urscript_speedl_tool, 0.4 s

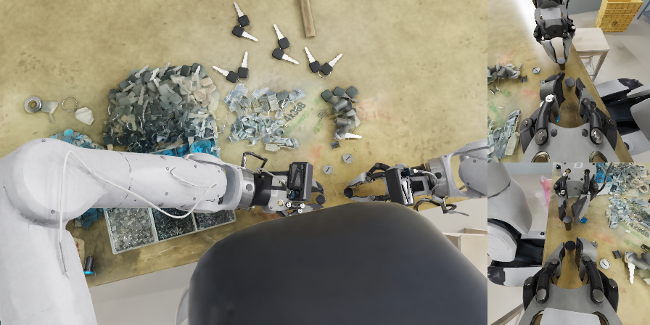R 219 869 90, -93 34 -14, -15 0 99, 19. L 147 864 75, 93 35 -8, -8 0 -100, 19. Camera 920, 0 99 17, 100 0 0

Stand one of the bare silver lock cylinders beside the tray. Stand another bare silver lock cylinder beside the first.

speedl(in_tool([-0.011, -0.004, 0.004, 0.01, 0.05, -0.01]), a=5) # right
rq_move(255) # right
speedl(in_tool([-0.012, -0.006, 0.024, 0.05, 0.05, -0.02]), a=5) # left
rq_move(255) # left
